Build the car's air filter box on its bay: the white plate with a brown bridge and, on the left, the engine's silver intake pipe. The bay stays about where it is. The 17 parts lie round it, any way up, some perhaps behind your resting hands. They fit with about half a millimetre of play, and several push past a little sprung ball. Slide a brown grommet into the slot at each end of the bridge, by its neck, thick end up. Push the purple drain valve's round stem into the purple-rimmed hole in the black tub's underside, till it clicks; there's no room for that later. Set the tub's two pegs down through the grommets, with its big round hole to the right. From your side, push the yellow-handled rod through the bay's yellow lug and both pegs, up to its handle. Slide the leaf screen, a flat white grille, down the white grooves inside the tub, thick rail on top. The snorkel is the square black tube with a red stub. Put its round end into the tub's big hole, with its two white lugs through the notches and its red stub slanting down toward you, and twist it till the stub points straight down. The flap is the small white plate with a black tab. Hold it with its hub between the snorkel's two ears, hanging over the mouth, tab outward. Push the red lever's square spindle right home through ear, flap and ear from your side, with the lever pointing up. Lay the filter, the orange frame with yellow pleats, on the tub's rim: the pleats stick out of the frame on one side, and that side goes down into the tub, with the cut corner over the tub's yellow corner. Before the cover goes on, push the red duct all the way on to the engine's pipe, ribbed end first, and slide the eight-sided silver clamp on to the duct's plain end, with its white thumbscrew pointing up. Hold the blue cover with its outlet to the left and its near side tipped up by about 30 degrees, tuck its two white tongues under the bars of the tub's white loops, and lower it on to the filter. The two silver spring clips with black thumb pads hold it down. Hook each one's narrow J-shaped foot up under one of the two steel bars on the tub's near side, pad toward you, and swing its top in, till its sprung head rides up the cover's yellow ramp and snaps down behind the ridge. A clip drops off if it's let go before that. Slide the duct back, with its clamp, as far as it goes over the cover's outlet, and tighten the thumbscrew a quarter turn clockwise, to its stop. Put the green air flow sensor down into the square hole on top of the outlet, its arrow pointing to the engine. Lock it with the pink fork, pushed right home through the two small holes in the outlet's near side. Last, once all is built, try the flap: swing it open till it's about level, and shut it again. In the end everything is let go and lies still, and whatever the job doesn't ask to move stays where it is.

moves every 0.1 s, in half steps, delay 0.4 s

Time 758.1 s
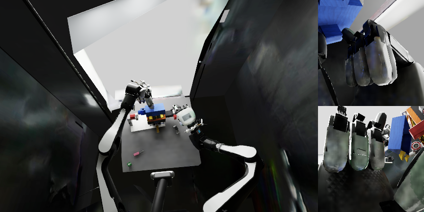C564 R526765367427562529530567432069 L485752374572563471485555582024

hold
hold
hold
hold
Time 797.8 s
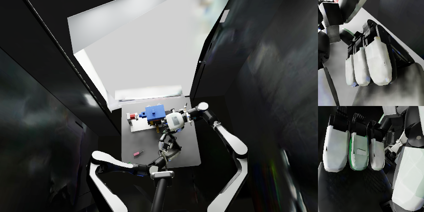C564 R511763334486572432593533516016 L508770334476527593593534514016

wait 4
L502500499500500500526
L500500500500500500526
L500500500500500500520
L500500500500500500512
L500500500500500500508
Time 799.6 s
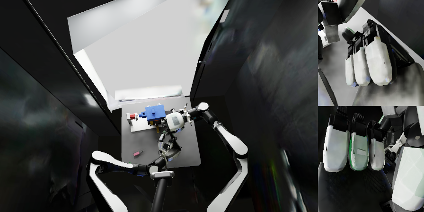C564 R511763334486572432593533516016 L509770333477527594593534513032

L505496484
L504496482
L504496482
L504496482
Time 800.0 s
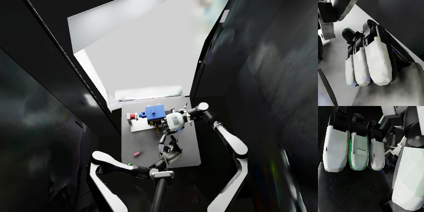C564 R511763334486572432593533516016 L510769329477526594593534513032

L505498486
L502498493
L500498500
hold
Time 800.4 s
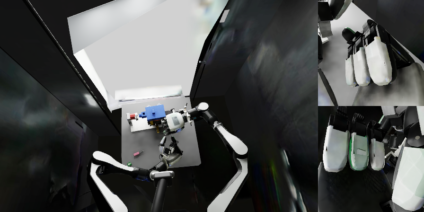C564 R511763334486572432593533516016 L510768326477526594593534513032

hold
hold
hold
L480478497
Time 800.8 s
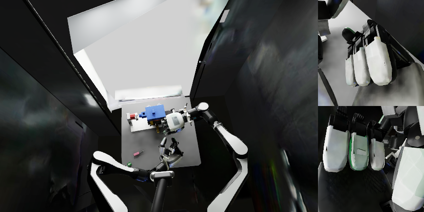C564 R511763334486572432593533516016 L511768325477527594593534513032

L460456493
L465460497
L453464501505496504500
L440466500504494505500
L446468495504496505500
R495502504506502505490 L436472498500496510500
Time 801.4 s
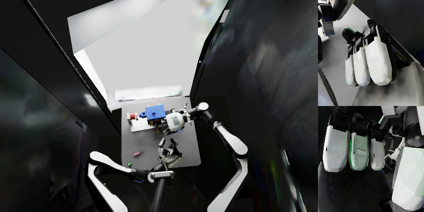C564 R511763334486572432593533516016 L508764324478528593593534511032

R489502506514504509490 L428476497496496511500
R491502502513506508490 L429476499496496511500
R495502496514508509490 L423480498494496515500
R498504494520510510490 L418486494489496516500
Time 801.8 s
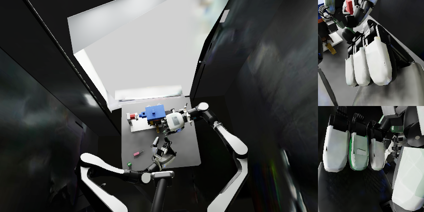C564 R510763334485573433593533516016 L499758323476526594592536514032

R503504490516508508490 L422488496491494514500
R504504489515510506490 L420486500492492516500
R500504490520512507490 L418488502493492518500
R500504490518510507490 L425486504496492515500
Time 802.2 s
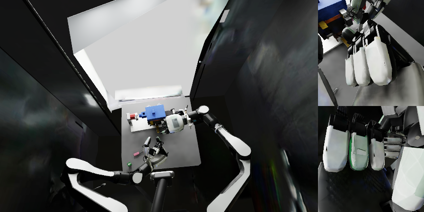C564 R508764335476580445591538517016 L485754322473529592589544512032

R499506486515510504490 L425484517501490514500
R497508490518512504490 L424486525504488515500
R496508488517512502490 L425486530505488514500
R494510485518512501490 L434490545512488513500
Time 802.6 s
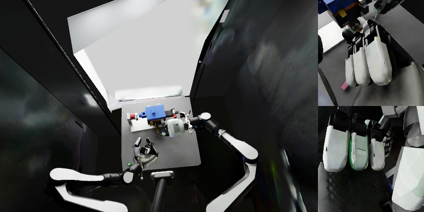C564 R507764334470585457590541517016 L473753322467531589584552513032

R489512486523512500490 L443492561521490514500
R492512486517510500490 L457496553518494511500
R489514486519510498490 L466508548520496513500
R483516488525512496490 L463514553525496516500
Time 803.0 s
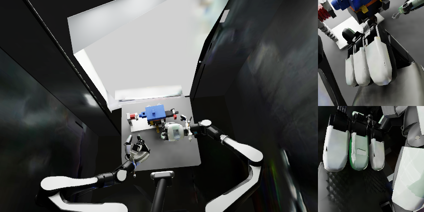C564 R506766332464589472590541517016 L461751325459527587579559519032

R477520482522510496490 L457538545519496518500
R474520482519508496490 L453556531510496520500
R478518487514506495490 L465554517503498518500
R476522488515506494490 L484530509502500509500
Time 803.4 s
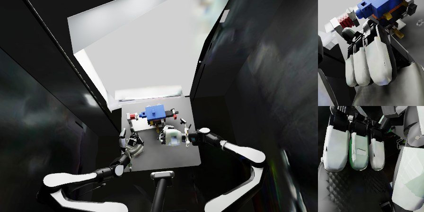C564 R503768331463593495591537517016 L451750337453507588571562533032

R472522493522506493490 L498508504
R468530494522506489490
R465532494522504489490
R466532501522504486490
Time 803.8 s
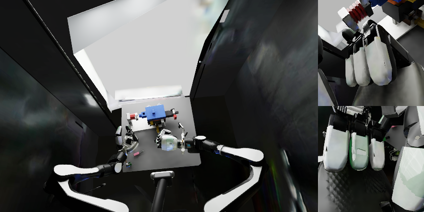C564 R499771331466593512593531518016 L444758341451499587563568537032

R466536505522504483490
R467536510522502483490
R469534509520500483490
R479526506512500489490
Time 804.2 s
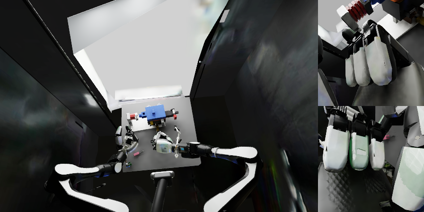C564 R495774332474592530596521519016 L444758341451498587564568537032

R483520508505502494490
R486514515505502496490
R489514516504502495490
R491510514506500495490
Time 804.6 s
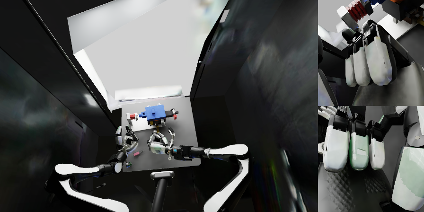C564 R489780335485588546598506520016 L444758341451498587564568537032

R491506512
R491506512505500496490
R492506513506502495490
R492506509
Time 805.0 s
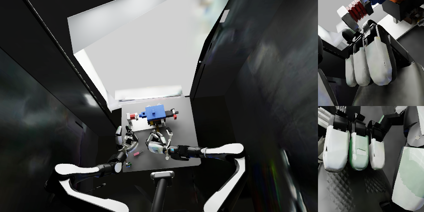C564 R488783337489586549598502519016 L444758341451498587564568537032

R497506502
hold
hold
hold
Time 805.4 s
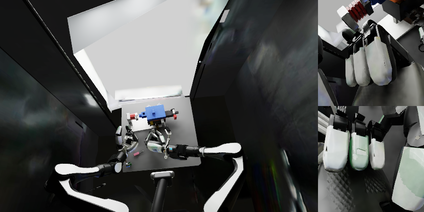C564 R487784340491585552598499518016 L444758341451498587564568537032

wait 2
R499494506
R500488510
R498484514
R499486516500498500490
R500492507
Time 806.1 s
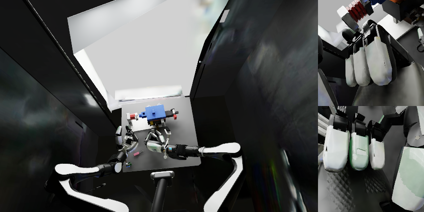C564 R486784340491585551598500518016 L444758341451498587564568537032

R501496504
hold
hold
hold
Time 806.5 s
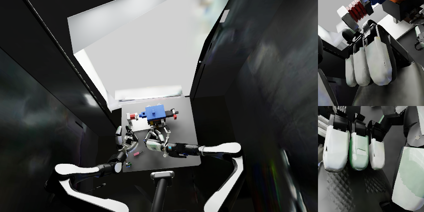C564 R486782341490586550598500519016 L444758341451498587564568537032

hold
R501494504
R500490510500502503490
R498488511
R500490513
R500490513
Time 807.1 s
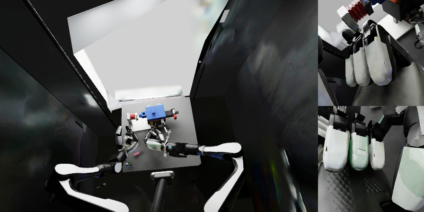C564 R486782341490586551598500519016 L444758341451498587564568537032

R500490513
R500490513
R501490512
R500494507
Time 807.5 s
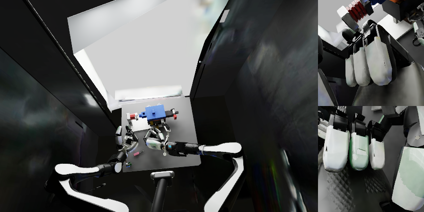C564 R485781343490586550598501518016 L444758341451498587564568537032

R498498501
hold
hold
hold
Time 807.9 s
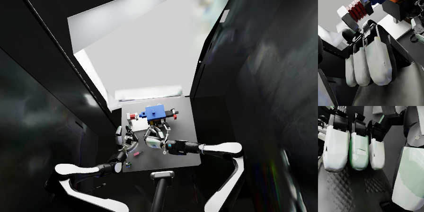C564 R485779345489586550598501518016 L444758341451498587564568537032

hold
R502496496
R501490494500498500490
R501488492
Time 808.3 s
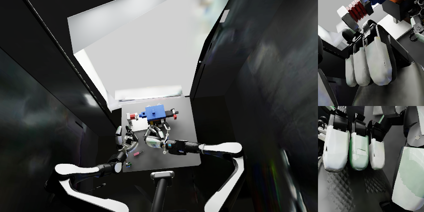C564 R485779345490585551598501518016 L444758341451498587564568537032

R501486494
R501492494
R501494494
R502498496
R500500497
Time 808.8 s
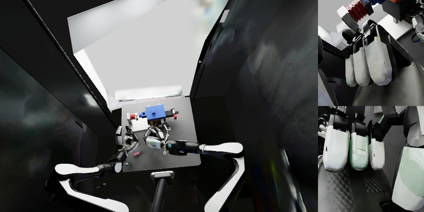C564 R485778344489586551598501519016 L444758341451498587564568537032

hold
hold
hold
hold
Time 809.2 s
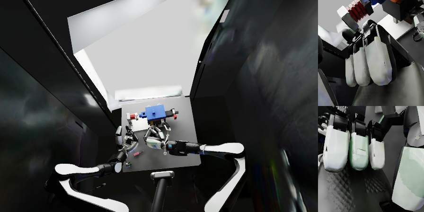C564 R486777343489585551598501519016 L444758341451498587564568537032

R501496502494500499490
R504494505489500498490
R503492508489500496490
R503492508492500496490
R503492508492500496490
R503494508492500496490
R500492507492500496490
R500492507493500498490
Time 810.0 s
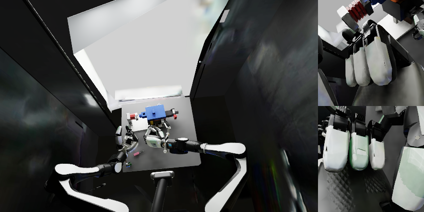C564 R486777343490590542598502518016 L444758341451498587564568537032

R500492507493500498490
R502494506490500497490
R499494506488498497490
R495494504488498497490
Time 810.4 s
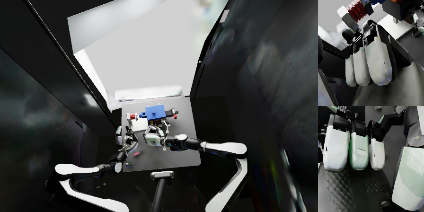C564 R486776344492593535598502518016 L444758341451498587564568537032

R496492505488498497490
R496492505486498498490
R499494506486498498490
R499494506485498496490
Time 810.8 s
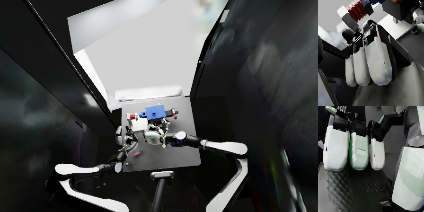C564 R486775344494596527598502518016 L444758341451498587564568537032

R499494506485498496490
R496494505483498498490
R496496505483498498490
R498496507483500498490
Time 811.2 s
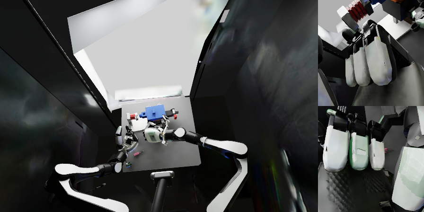C564 R486774345496599516598502518016 L444758341451498587564568537032

R498496507482500496490
R496494505482500496490
R496494505483498498490
R498496507483498498490
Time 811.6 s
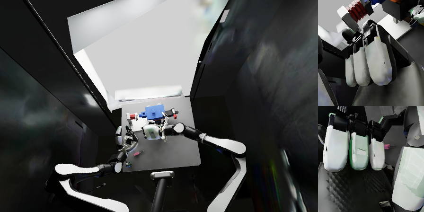C564 R485773345498600504598502518016 L444758341451498587564568537032

R498496507483500498490
R498496507483500498490
R501500502494500499490
R503502498506500501490
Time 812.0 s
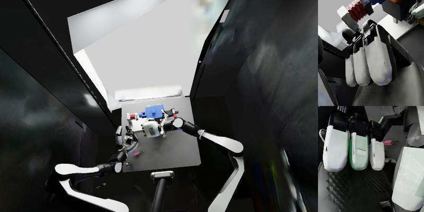C564 R485773346500600492598502518016 L444758341451498587564568537032

R502502496506500501490
R500500500
hold
hold
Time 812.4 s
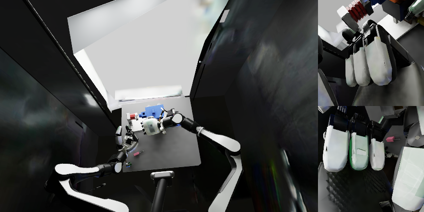C564 R485772347501599485598502518016 L444758341451498587564568537032

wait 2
R500500500500500500526
R500500500500500500526
R500500500500500500520
R500500500500502500512
R501500502500502500508
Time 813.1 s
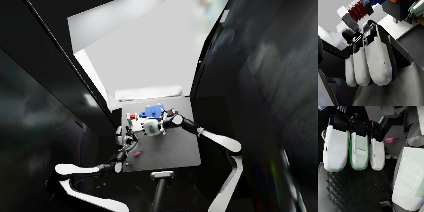C564 R485773347501599487598502519016 L444758341451498587564568537032

R501500502503500500506
R500500500503500500505
R500500500500500500505
R501498502500500500505
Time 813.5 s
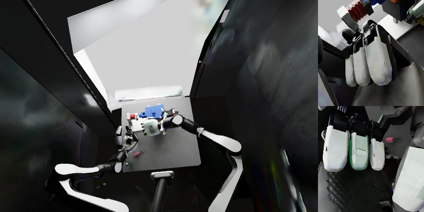C564 R485773346501599486598502518030 L444758341451498587564568537032

R501482504500500500505
R502466506500500500505
R500454510
R501452512
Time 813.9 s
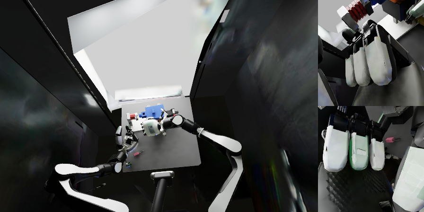C564 R485772346501599487598502519031 L444758341451498587564568537032

R502472506
R500492503
hold
hold
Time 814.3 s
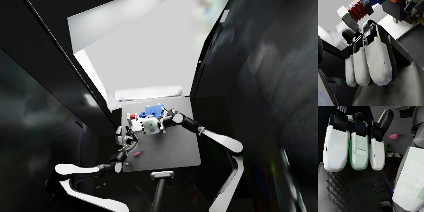C564 R485765347500599486598502518032 L444758341451498587564568537032

hold
hold
R504492502504506512500 L499498506493508508500
R504484502508512524500 L501494512486518515500
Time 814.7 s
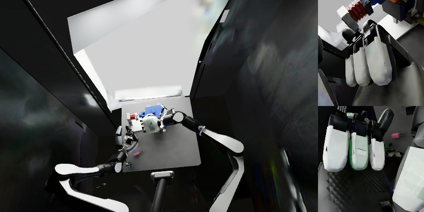C564 R485764347500599486598503518032 L444758341451498587564568537032

R512480503509520528500 L502492513484524519500
R519480506509526526500 L495488516484522519500
R520480507508530521500 L496492515482520519519
R520482507506532518500 L500494513483522518519
R522482506506532511500 L500494513482520513515
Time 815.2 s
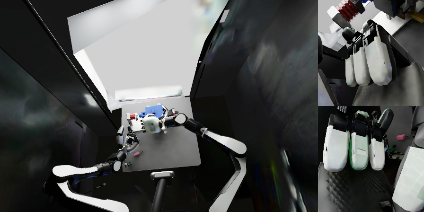C564 R484761348486599494598514514032 L447759342462502592563574524032

R521484504505532506500 L501494514482522513510
R520480507506530501500 L506496515481522512507
R518482504500530497500 L511498514480524510506
R515480506501524492500 L511498514480522510505
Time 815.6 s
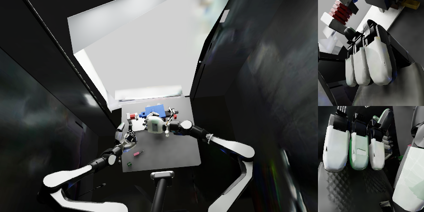C564 R487757350474596505596526496032 L449758344477510597556583505044

R508484501500520490500 L508498514482522509505
R513486508500516483500 L508498517483522510500
R517484512497514480500 L509500516480522510500
R516488505486510478500 L510500517478522511500
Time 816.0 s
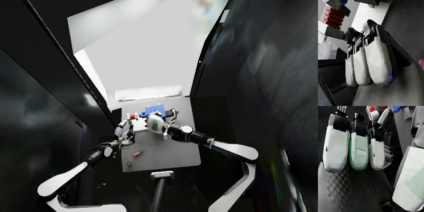C564 R491753352478597514595525479032 L451758346491521597548586485047

R516488505485508476500 L510502517478522511500
R516488505482502476500 L510502517476522511500
R517486510483496475500 L512504516474520512500
R517486510479490478500 L512504519475520514500
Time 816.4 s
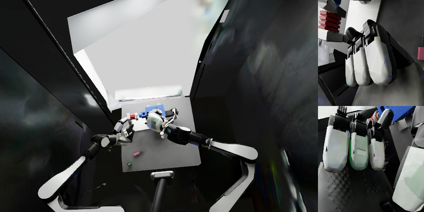C564 R495750354492598518595513472032 L452758349502532595540587470048

R518486511480486480500 L513506518475520514500
R509492506484492489500 L510504513483512508500
R509492506486490495500 L510504510485508506500
R509490506485484496500 L506506508482508509500
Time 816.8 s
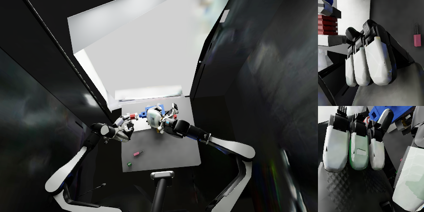C564 R499748356512599508596491474032 L453759351513550586525582449048

R512490506483488498500 L506506511483508510500
R512488509484488499500 L508502507491506504500
R512490509487484502500 L507502502
R509488506486484505500 L502502499
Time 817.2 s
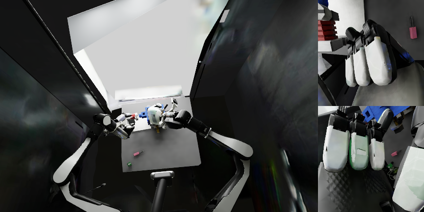C564 R501746357518598501597483484032 L454759353515559579517577439048

R508494504488492504500
R505498504494498502500
R500500500
hold
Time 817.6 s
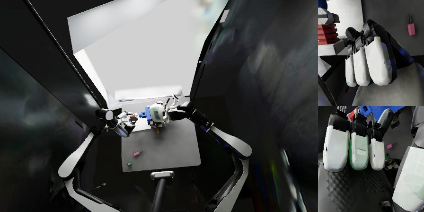C564 R503744359518598494598482497032 L455760355516564575512574434048

hold
hold
hold
L499510508498500501500
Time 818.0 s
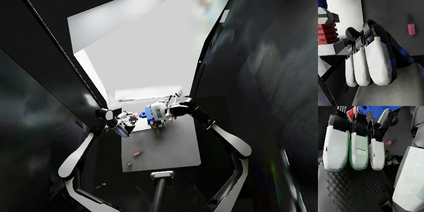C564 R504744359517598491599483499032 L455760355516564575512574434048

L500516517497498502500
L502520519
L508516514497500500500
L507512512
L505510514
L505510514
L505512514
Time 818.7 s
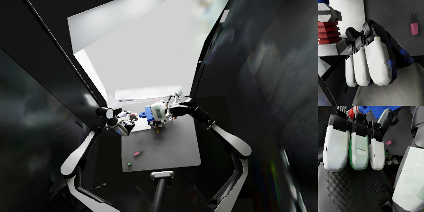C564 R504744359517598491599483499032 L455762357515565574512573433048

L506510511
L505504506
L505500504
L501500502500500500460
